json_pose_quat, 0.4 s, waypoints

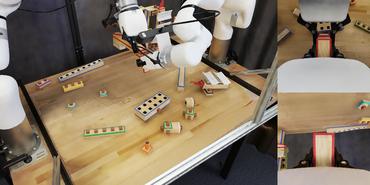R -11 3 180, 85 4 -52, 0 100 7, 31. L 17 -1 226, -53 6 -84, 0 100 7, 32. Camera -679 499 700, 63 -45 -64, -58 -82 0
{"right": {"position": [-0.011, 0.003, 0.180], "rotation": [0.488, 0.019, 0.872, 0.032], "gripper": 0.031}, "left": {"position": [0.017, -0.001, 0.226], "rotation": [0.277, 0.011, -0.960, -0.035], "gripper": 0.032}}

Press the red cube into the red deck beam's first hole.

{"right": {"position": [-0.011, 0.004, 0.178], "rotation": [0.487, 0.019, 0.873, 0.032], "gripper": 0.000}, "left": {"position": [0.017, 0.000, 0.225], "rotation": [0.276, 0.010, -0.960, -0.036], "gripper": 0.050}}
